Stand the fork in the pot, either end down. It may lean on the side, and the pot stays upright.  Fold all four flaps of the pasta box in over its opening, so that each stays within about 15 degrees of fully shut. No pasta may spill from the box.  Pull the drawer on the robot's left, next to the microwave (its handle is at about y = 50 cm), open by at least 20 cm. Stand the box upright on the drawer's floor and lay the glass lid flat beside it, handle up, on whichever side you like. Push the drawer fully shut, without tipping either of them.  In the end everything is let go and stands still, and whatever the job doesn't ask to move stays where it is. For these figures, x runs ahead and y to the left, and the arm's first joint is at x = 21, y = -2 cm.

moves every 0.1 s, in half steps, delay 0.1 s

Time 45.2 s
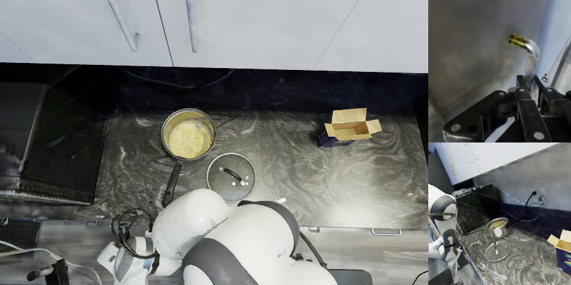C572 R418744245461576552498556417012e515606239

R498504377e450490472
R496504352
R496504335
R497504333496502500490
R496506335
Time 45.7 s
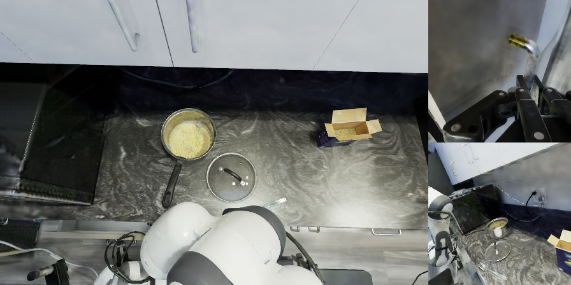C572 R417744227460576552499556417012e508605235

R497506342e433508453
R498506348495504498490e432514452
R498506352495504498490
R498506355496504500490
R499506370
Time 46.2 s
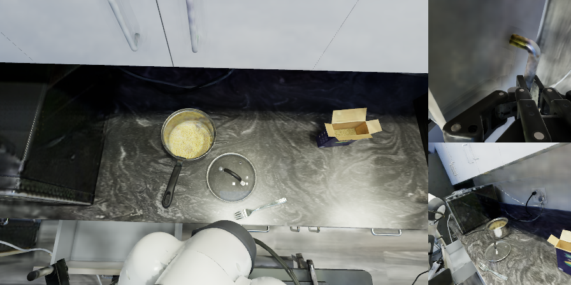C572 R417744201459577550500554416012e498606228

R500506386497506499490
R500506421497506499490
R500506453497506499490
R502506477499506498490
R502506490499506498490
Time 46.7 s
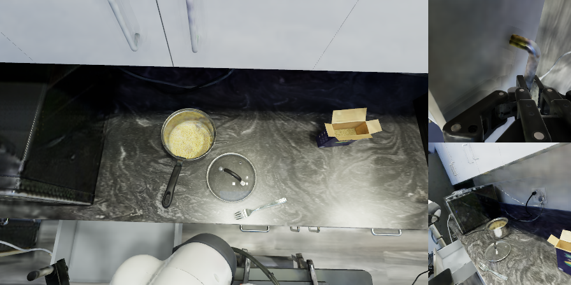C572 R416744185459577549500553415012e491608222

R502506495499506498490
R502506495499506498490
R502506495499506498490
R502506495
R502506495
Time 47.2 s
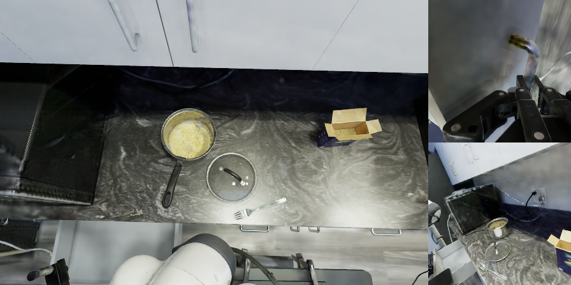C572 R416744185460577549499553415012e491608222

R502506495
R502506495
R502506495
R502506495
R502506495
R501506497
R501506497499500498518
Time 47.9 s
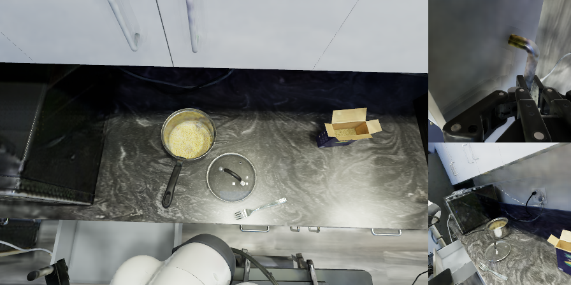C572 R416744185460577550498553415012e491609222

R501506497499500498518
R503504496499500498518
R496500502500498500509
R504472495
R516448483
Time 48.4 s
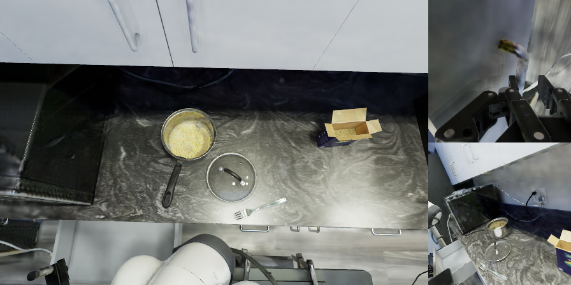C572 R417745183462578549498552415030e492610223

R545412474488504499500
R574382469476510497500
R601362482461518493500
R617354505452522493500e648350565
R624368544453526492500e671348561
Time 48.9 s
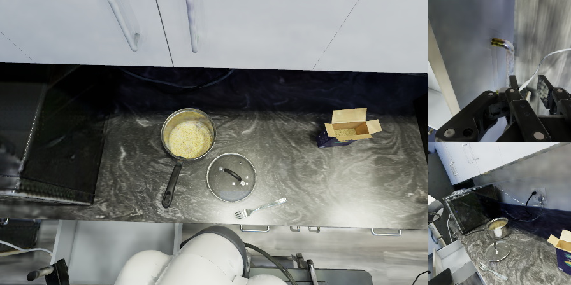C572 R425732174468587538492538408029e500603228

R627384572459530490500
R628406605468532485500
R625420625470534482500
R618438646478536480500
R611448659482536478500e645394468
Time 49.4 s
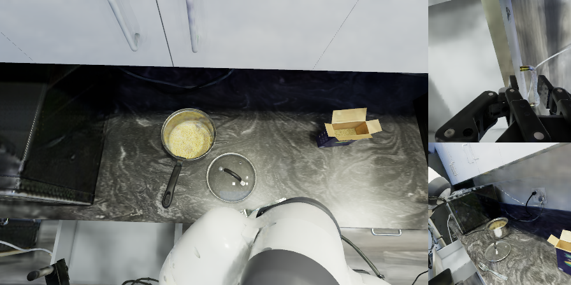C572 R444714188483597515471510405029e531585238

R609454660487530480500e627396453
R608454658491526482500
R612450656495520487500
R617450653498516487500
R623448648500512491500e595410418
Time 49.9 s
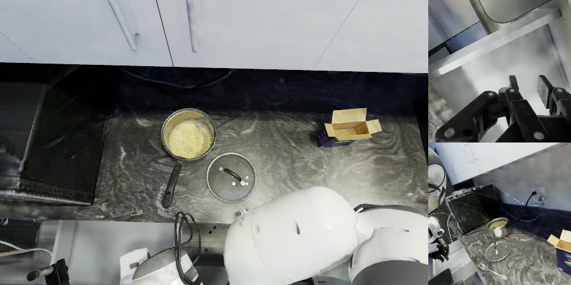C572 R461707218497600504451502413029e558574235

R628448644500508491500e586414413
R630448640501504493500
R631446637504502494500
R629446638504500495500
R628446636504498495500e553448419
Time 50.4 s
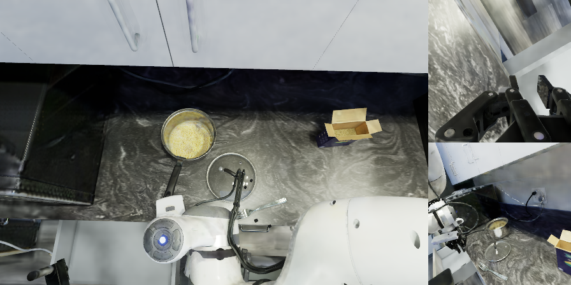C572 R482698245499600499444499417029e577566224

R628446636504498495500e543456426
R630446635505496493500
R630446635504496491500
R632446635503496489500
R618452617502496490500
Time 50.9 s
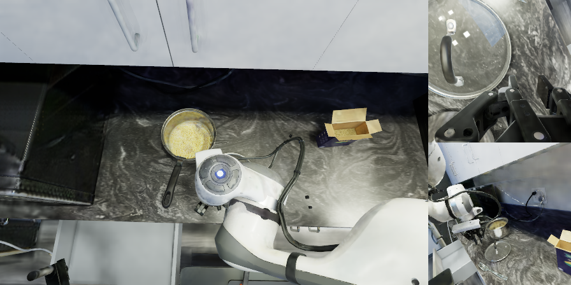C572 R501690268496600500443497418029e589563214

R603458600500496491500e505486479
R569472559498496492500e496486488
R542484530498496492500
R529496508500496491500
R524500499499496489500
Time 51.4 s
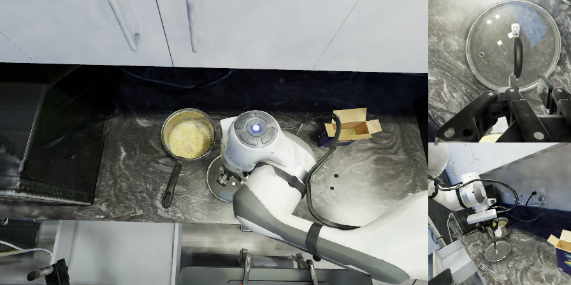C572 R515683286496600500443498418029e593563210

R524500499499496489500
R524500499499496489500
R521500501500498491500
R518498504501498493500
R513498504502500495500
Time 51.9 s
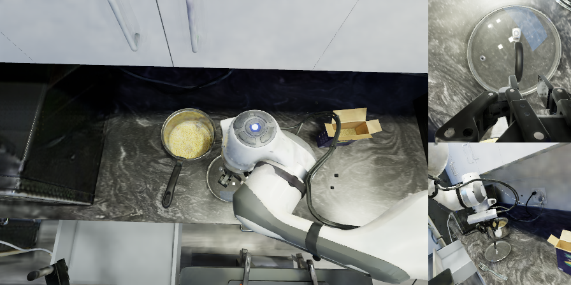C572 R517683286498600499444498417029e592563210

R511498503
R505500502
hold
hold
R497502499
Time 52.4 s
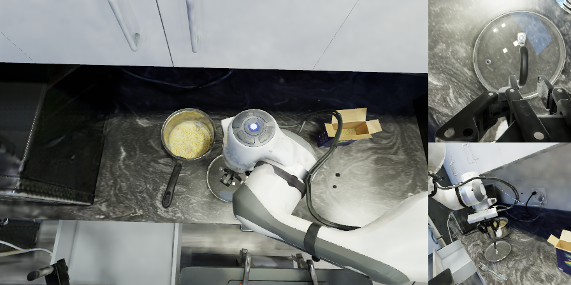C572 R518682286501600500444500417029e591561210

R497502499
hold
R496502500
R496500500
R496500500
R496500500
R496500500
R496500500
R496500500
R496500500
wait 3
R495526496500496500517
R494548492500494500517
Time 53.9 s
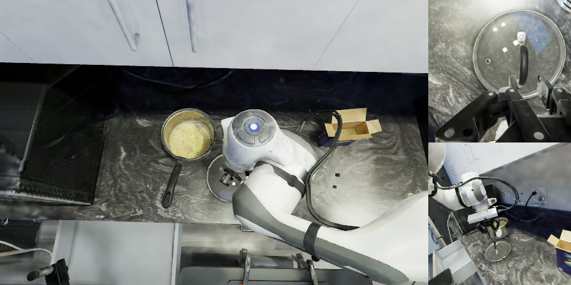C572 R518682286500600500444500417029e591561210

R495570494500494500515
R495580496502494499505
R496572500
R495560503
R496538506
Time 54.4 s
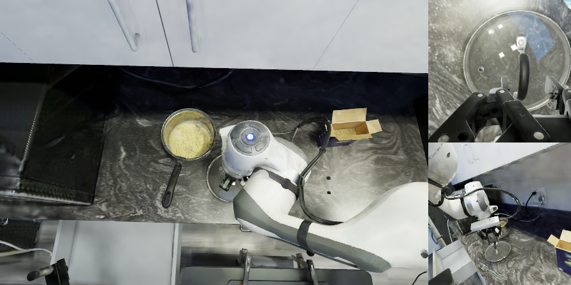C572 R518694284500600499447499416046e590565215

R497520511
R497508513e491502509
R500504513
R501504511
R503502510
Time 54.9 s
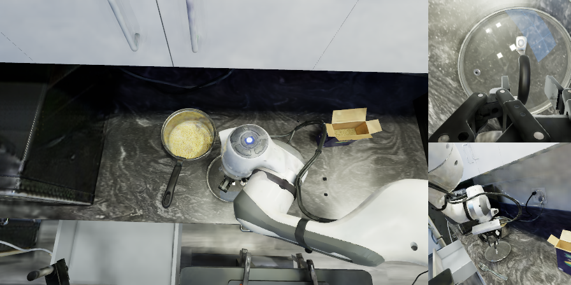C572 R517697284499600498447498415046e590568217

R504502507
R503500505
R504500503
R504500503
hold
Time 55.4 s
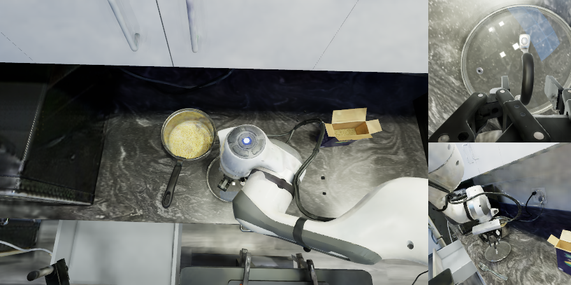C572 R517698285500600500446500416046e590568218

hold
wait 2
R502498499500500500460
R502498499500500500460
R501498497500500500460
R501498497500500500467
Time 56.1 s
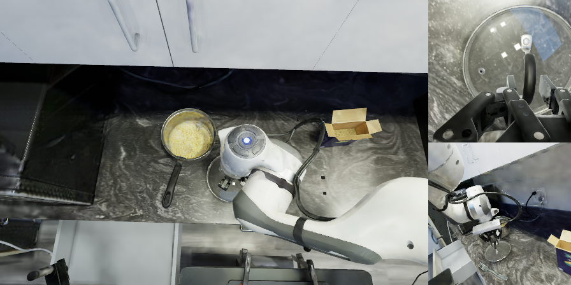C572 R517698286500600500446500416029e590568218

R501498497500500500476
R500500496498500501485
R499478494498500501486
R497458490497500499487
R491442473493500499486
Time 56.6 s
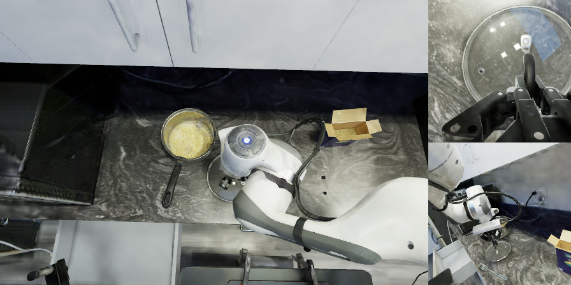C572 R517698286500600500446500416014e589567218

R487432457488498499490
R462438434492494497490
R437446420495490496490
R403460404500488496490e445446476
R383470394505490497490e426444484
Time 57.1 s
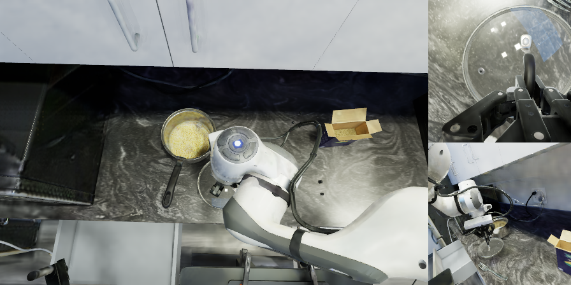C572 R508689278498600498448497415014e587562214

R371480389506492499490
R369488385508494503490
R374494382505498506490
R379498382505500509490
R381502381501500511490e420474503
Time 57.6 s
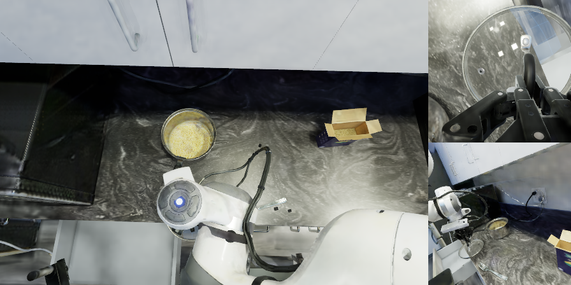C572 R483688254496600499452498412014e574556215

R379504382501500511490e413480506
R377514388501500511490
R373524392500502509490
R375542409
R375554427503502501490
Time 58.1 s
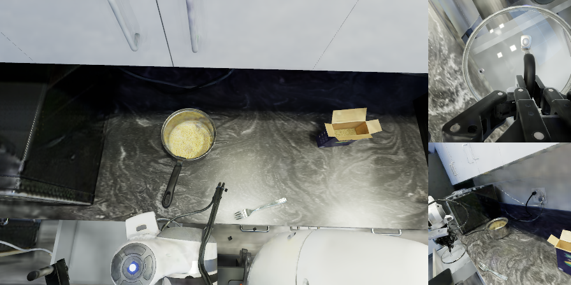C572 R461692229491600498452493412014e557555218

R384572463504502494490e366556551
R392586486502502490490e370580558
R404594502500502487490
R419602508498502483490
R447582507495502487490
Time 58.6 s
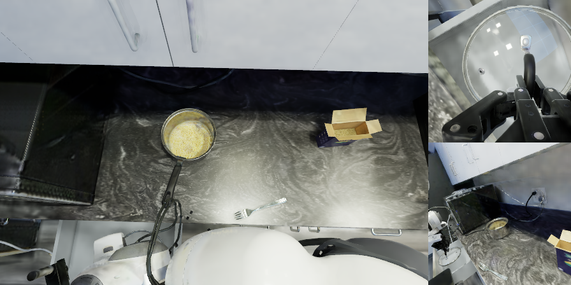C572 R443704222495600502452499412014e534561223

R468560503495502491490
R487538500495502494490
R497524499497500495490
R499516498
R502512495
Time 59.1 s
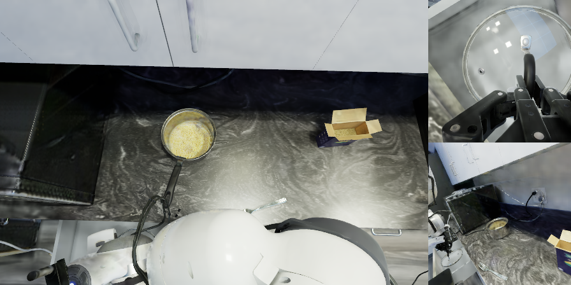C572 R438711223498600500451499413014e527569228

R499510494
R496508493
R496504493
R498500496
hold
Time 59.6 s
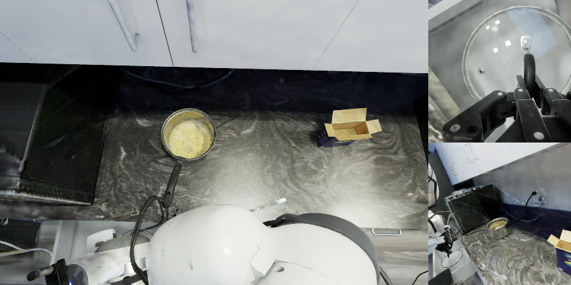C572 R438713223500600500451500413014e526572230

hold
R503498501
R503498501
R503498501
R503524501
R503550501
R504582498
R498606496
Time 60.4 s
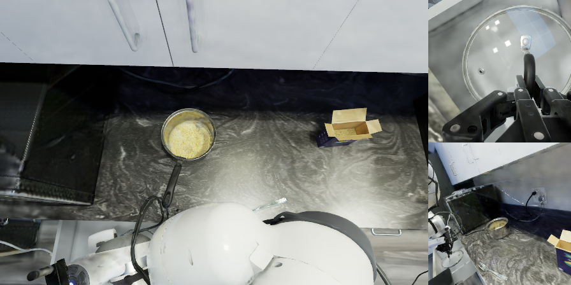C572 R439716223501600501451501413014e525574231

R490616494
R484616490
R482602491496500505490e445572510
R483588493e451562505
R484568495
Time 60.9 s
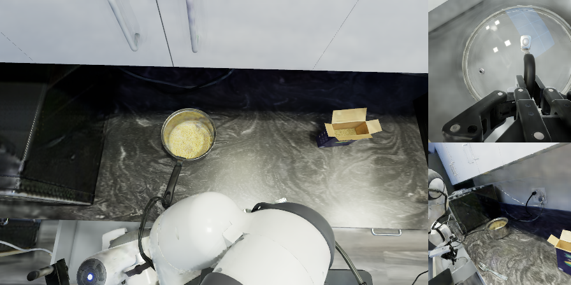C572 R440734223502600501451502413014e519585235

R485550497
R487532497
R489520497
R492512497
R494510496
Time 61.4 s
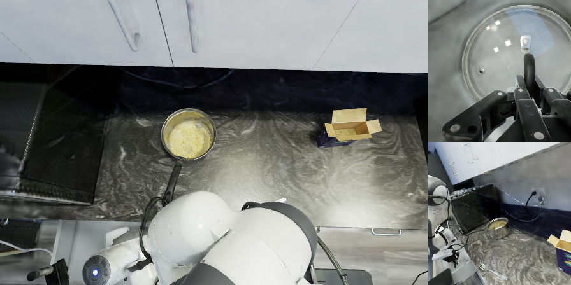C572 R439741223502600500451501413014e516591235

R495510494
R496510493
R499508494
R498506496
hold
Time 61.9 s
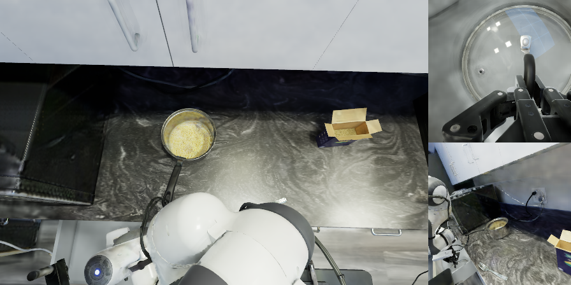C572 R438742223500600500451500413014e515591235

hold
R504502500
R504502500
R504502500
R504502500500500500524
R504500500500500500524
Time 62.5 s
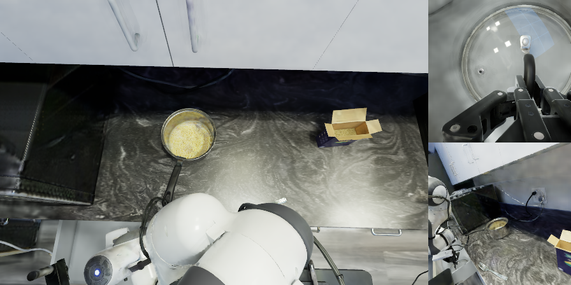C572 R437742223500600500451500413014e514592235

R504500500500500500524
R502498499500500500515
R502470499500502500507
R502444499
R518426504501506497500
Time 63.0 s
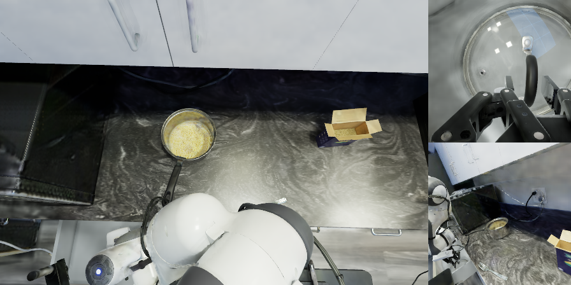C572 R437742223499600500451500413038e515591235

R539416509499512494500
R583412522499526489500
R621412534499536485500
R655406544497546481500
R672400546498552479500
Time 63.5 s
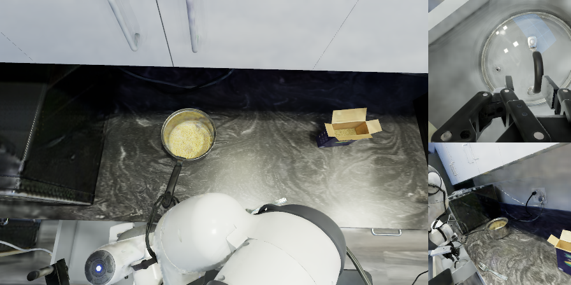C572 R444730227500600499440500420038e522580233

R679396547498554479500e602368432
R683396545500556478500e594368416
R680398545501556479500
R678400545500556482500
R679408547501556484500
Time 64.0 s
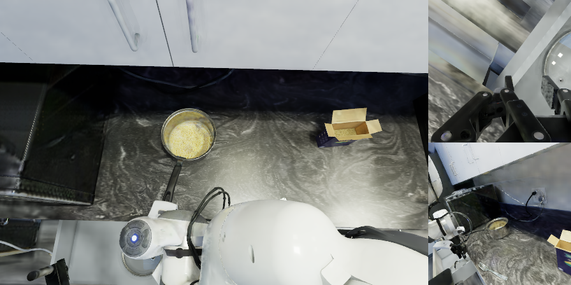C572 R470716239508600496417504445038e539563226

R680416549499556485500
R678426553498556487500
R674432554499558489500
R671440558499560494500e520446407
R668448560500562496500e513458421
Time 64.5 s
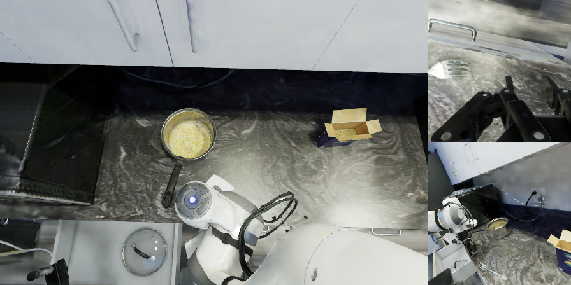C572 R505702254510599492401509488038e553548209

R664450562502562499500
R660454562503562501500
R656452559505562504500
R653450561507562505500
R650446560509562509500
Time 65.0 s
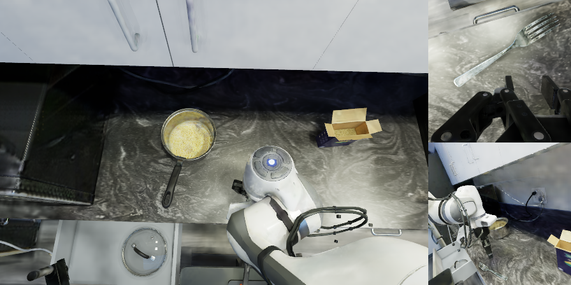C572 R537693269506599492406509533038e557542198

R647442559512562510500
R647440555513560511500
R646438553515558512500
R644442557516554514500
R644448561516552514500
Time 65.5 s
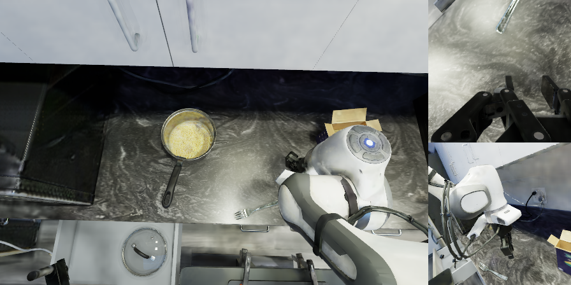C572 R568682282500600502429499571038e560540192

R641460569517548516500
R639470575516544519500
R636484585517540520500
R636496594519538524500
R635506601520536526500e595552559
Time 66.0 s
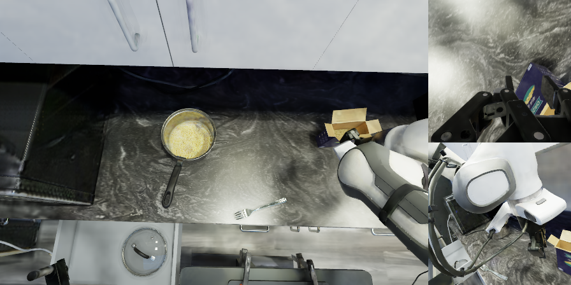C572 R598671295499599517456484589038e567541192

R636514608520536526500e600562563
R636518612522532525500
R634520616521530523500
R615522605520526521500
R600522595517522520500
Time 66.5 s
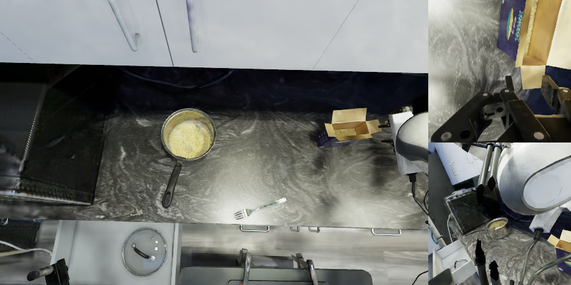C572 R627667312496595532482468593038e581549200

R561524566511514517500
R526524543506508515500
R501524524502502513500
R490520512502500513500
R486518507499500512500
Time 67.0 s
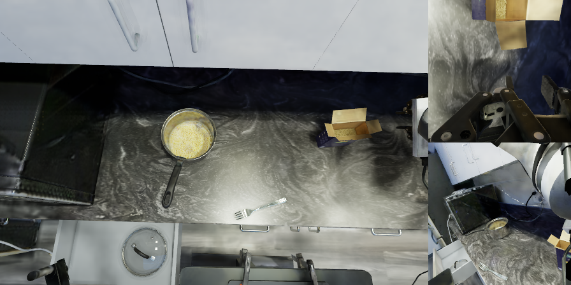C572 R638668321496592538491462592038e589556205

R485518506499498512500
R487518505500498509500
R491514500499498507500
R496508497
hold
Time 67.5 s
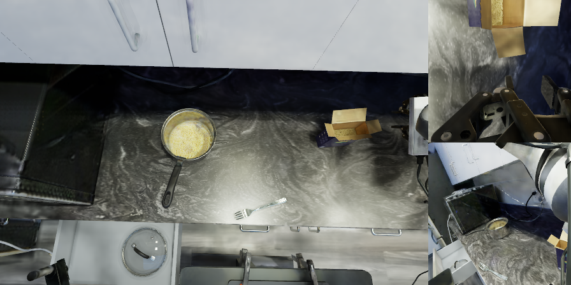C572 R637670322493592539493461592038e590558206

R501496497
R499496498
hold
hold
hold
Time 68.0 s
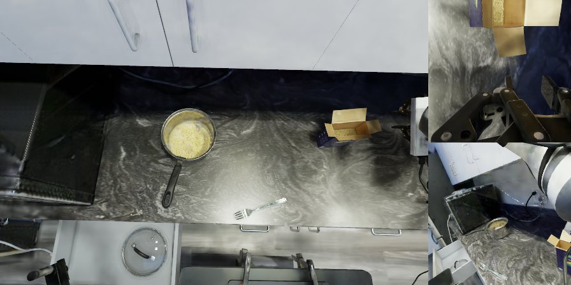C572 R637670322491592539492461592038e591558206

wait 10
R499500498500500500462
R501498497500500500462
R501512502500496500465
R498524505500494500474
R500536504500494500483
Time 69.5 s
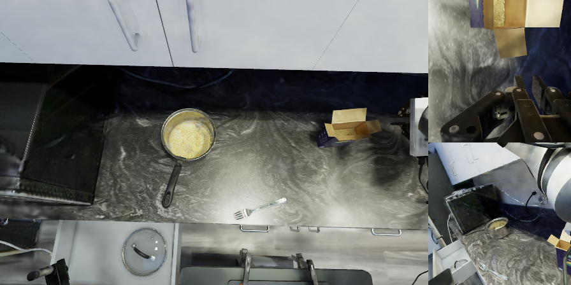C572 R636671322491592538492461592012e591558206

R502546508500496500493
R503562510
R505576511
R505568513
R501558515
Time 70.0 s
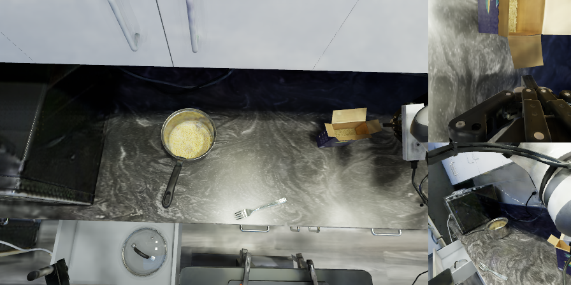C572 R635677320489592537490462592000e592560207

R492528515
R484502513504502495500
R479482511504502495500
R474468507
R470460502
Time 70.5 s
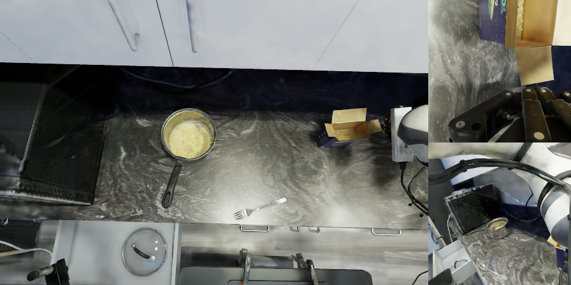C572 R632682321488592537489462592000e593562209

R466456499
R462458497
R460462496
R453472495
R447480493
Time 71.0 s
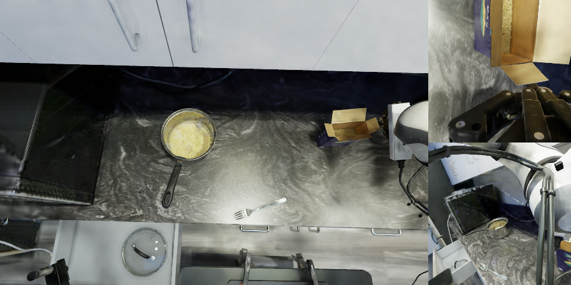C572 R626676321489592537488461591000e589557206

R445490494
R446498496501506497500
R461518498501506497500
R473534500504506498500
R489540501504506498500
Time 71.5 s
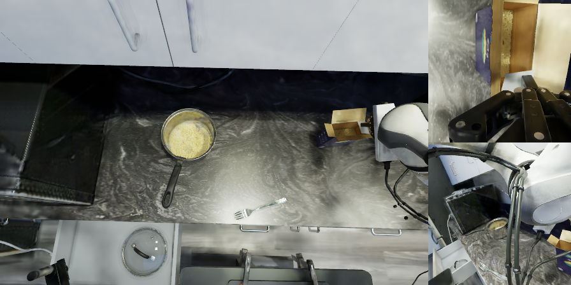C572 R616675320488592536488462592000e585554205

R498540505504506498500
R503532510
R502532508
R502532508
R502532508
